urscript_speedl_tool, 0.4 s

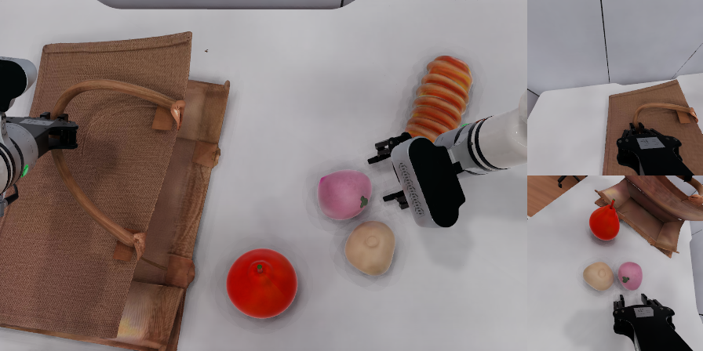R 159 1009 337, -41 90 12, -38 -29 88, 45. L -245 894 365, 7 82 56, 99 0 -11, 14. Camera 1043, 0 95 32, 100 0 0

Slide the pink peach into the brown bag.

speedl(in_tool([-0.001, -0.001, 0.000, 0.00, 0.00, 0.00]), a=5) # right
rq_move(48) # right
speedl(in_tool([0.010, -0.011, -0.047, 0.00, 0.01, 0.00]), a=5) # left
rq_move(255) # left
